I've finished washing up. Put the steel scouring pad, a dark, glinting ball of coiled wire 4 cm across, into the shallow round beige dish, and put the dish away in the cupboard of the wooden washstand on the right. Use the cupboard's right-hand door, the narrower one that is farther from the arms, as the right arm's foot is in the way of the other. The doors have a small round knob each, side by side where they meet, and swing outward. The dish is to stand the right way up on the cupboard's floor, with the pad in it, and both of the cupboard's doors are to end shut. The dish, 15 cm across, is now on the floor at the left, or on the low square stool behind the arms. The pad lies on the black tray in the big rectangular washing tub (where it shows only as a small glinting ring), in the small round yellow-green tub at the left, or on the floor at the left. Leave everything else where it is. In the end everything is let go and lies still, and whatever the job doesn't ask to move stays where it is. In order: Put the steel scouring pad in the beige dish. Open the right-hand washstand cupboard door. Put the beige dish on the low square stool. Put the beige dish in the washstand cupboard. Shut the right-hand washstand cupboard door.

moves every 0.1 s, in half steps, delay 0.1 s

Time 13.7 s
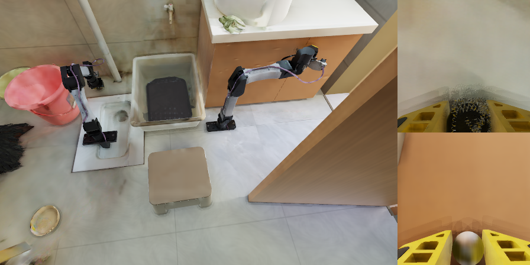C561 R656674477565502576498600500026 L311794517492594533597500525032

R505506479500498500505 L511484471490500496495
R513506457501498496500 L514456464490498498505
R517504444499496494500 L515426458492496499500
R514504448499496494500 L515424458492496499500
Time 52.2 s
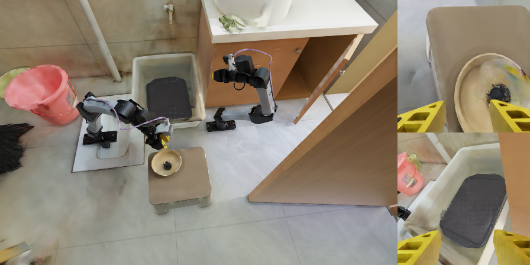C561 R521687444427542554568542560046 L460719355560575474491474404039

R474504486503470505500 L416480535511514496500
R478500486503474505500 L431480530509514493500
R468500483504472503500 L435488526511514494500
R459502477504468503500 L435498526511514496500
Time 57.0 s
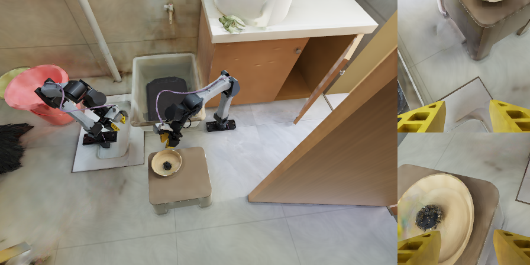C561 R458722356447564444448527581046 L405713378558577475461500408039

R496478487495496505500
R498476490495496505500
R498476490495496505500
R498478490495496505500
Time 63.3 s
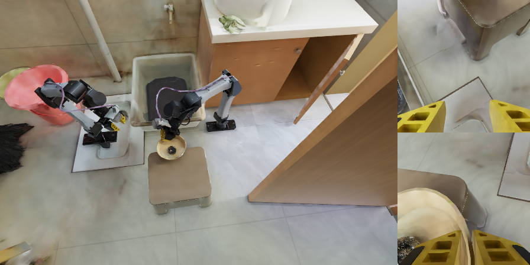C561 R455727367441565452457525587009 L405713378559577475461500408039

R518454566493518509493
R518452564492518511493
R522458566492518511493
R528468581493522507493
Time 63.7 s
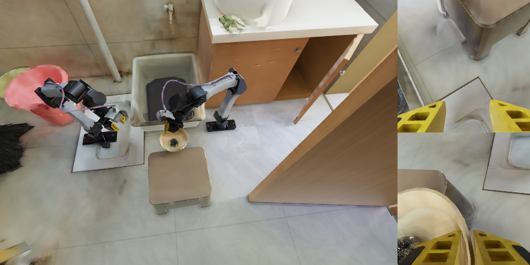C561 R458725377437565456464525590009 L405713378559577475461500408039

R523466562495518507493
R525464561495518509493
R527468563495520509493
R534474580495524507493
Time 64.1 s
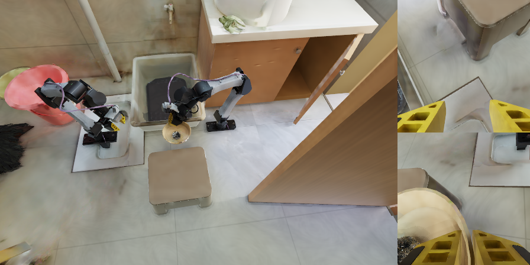C561 R462724389433565463473525593009 L405713378559577475461500408039

R525470561495518509493
R527470559495518509493
R531476562495520507493
R539480575495524507493
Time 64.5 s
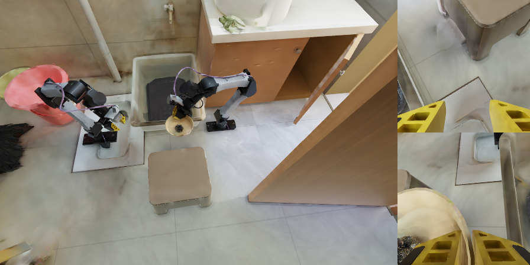C561 R467723400429564471483525595009 L405713378559577475461500408039

R532476554495518507493
R535476550497518508493
R538480553497520508493
R546484568497526508493
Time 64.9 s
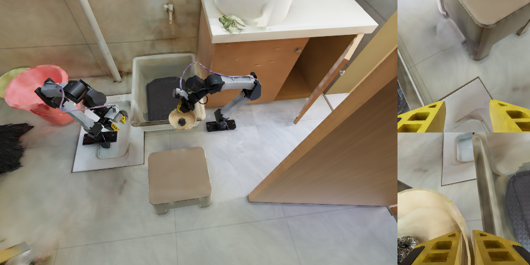C561 R472722411426564479495525597009 L405713378559577475461500408039

R536482552497520508493
R542482545497518508493
R545484546497520508493
R552490555497526506493
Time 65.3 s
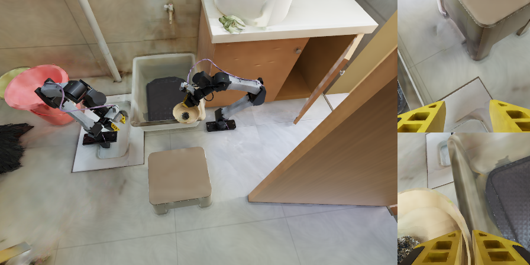C561 R479722421423562490508526596009 L405713378559577475461500408039

R563492552499530506493
R570490545499530506493
R563492538499526506493
R569496539499532504493
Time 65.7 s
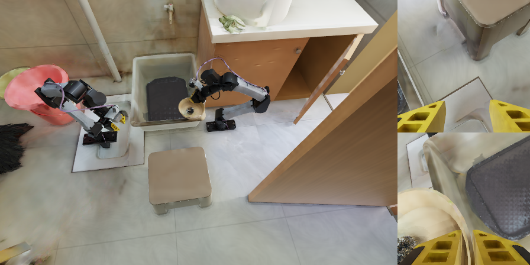C561 R488722429421562501522526594009 L405713378559577475461500408039

R574498534499534504493
R567496523499528504493
R573498524499534506493
R579498527501538506493
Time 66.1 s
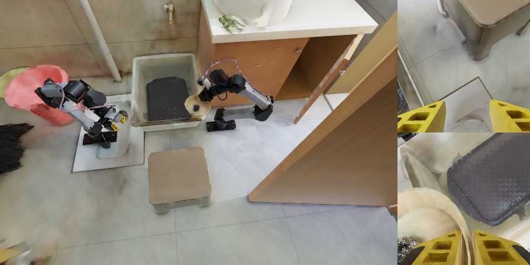C561 R500724436423562516540526588009 L405713378559577475461500408039

R574496522501534506493
R579498525501540506493
R579496527501544506493
R571490527502542510493
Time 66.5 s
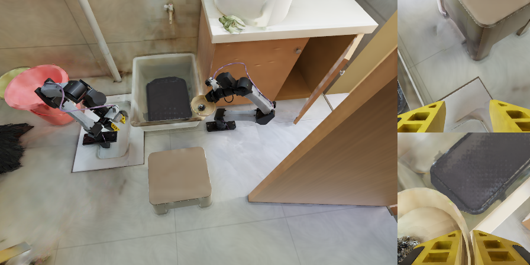C561 R510727438427563526551525582009 L405713378559577475461500408039

R563484522504540511493
R554482517504534511493
R548482516504534513493
R541480512504528513493
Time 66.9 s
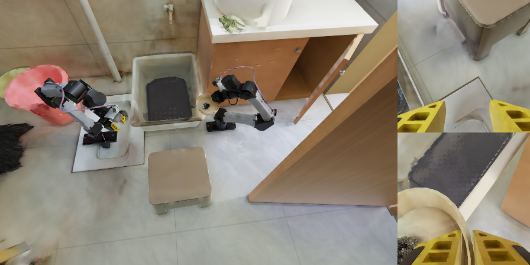C561 R520729442435564541568524569009 L405713378559577475461500408039

R535480510506526513493
R529478509506524513493
R527476506506524513493
R523476506506522513493
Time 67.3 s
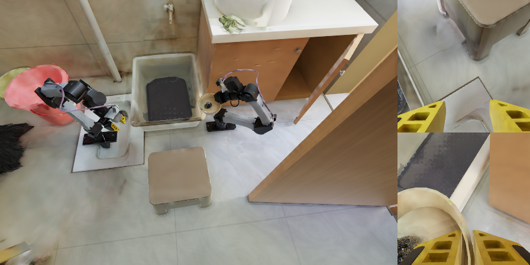C561 R525731443441565548576524560009 L405713378559577475461500408039

R523476506508522513493
R521476505508520513493
R516474502508514513493
R510474504508508513493
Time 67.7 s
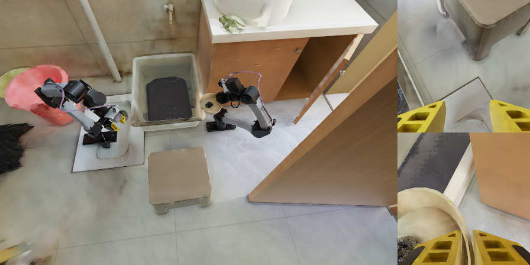C561 R528731443446565553581524553009 L405713378559577475461500408039

R508472503508506513493
R506470503510506514493
R506470503510506514493
R506470503510504514493
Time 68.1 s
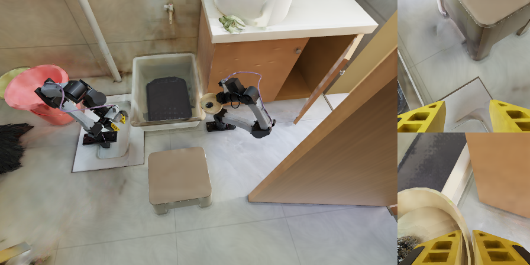C561 R529732443447565554582524552009 L405713378559577475461500408039

R504474503508502511493
R499482504505502509493
R497490506503502505493
R495492503
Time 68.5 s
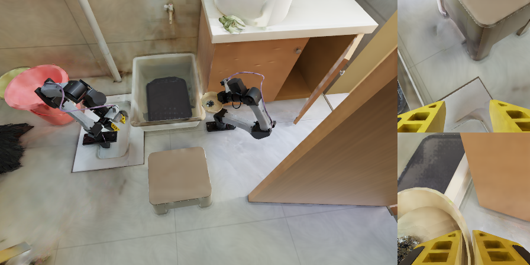C561 R530729443445562557582526551009 L405713378559577475461500408039

R495494503
R496496501
R498498502
hold
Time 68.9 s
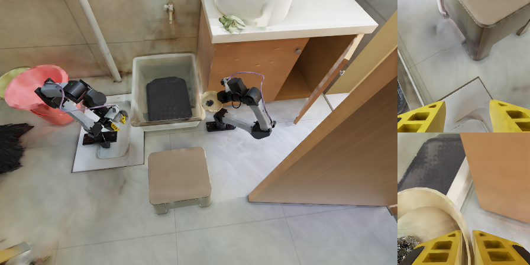C561 R530728444445560558582527551009 L405713378559577475461500408039

hold
hold
R514506500500516500493
R529510498500532500493
R537514496500544500493
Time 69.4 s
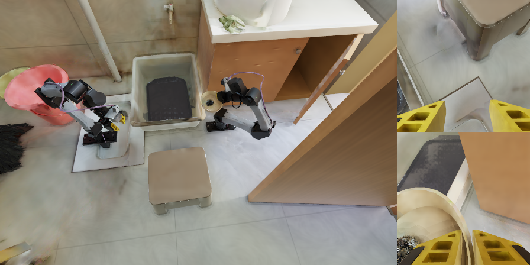C561 R530728444445560558582527550009 L405713378559577475461500408039

R538518492498546498493
R532522487497544495493
R531524483495542495493
R527524480495540495493
